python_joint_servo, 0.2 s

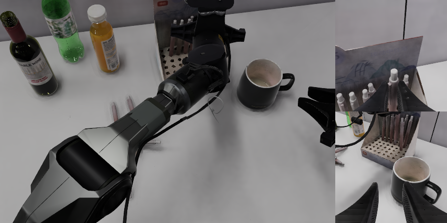R joints -29 83 -23 -85 -58 37, 306 -266 170, 74 57 -36, 61 -79 0, 25. L joints -50 145 -130 66 38 -75, 528 -116 172, 90 -20 -40, -22 -98 -2, 10. Camera 13 38 697, 49 -7 -87, -13 -99 0
right.servo_j([-0.501, 1.448, -0.403, -1.478, -1.017, 0.651])
right.gripper.move(0.025)
left.servo_j([-0.880, 2.526, -2.267, 1.154, 0.657, -1.317])
left.gripper.move(0.010)

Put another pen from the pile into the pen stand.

left.servo_j([-0.868, 2.553, -2.301, 1.133, 0.634, -1.281])
left.gripper.move(0.000)
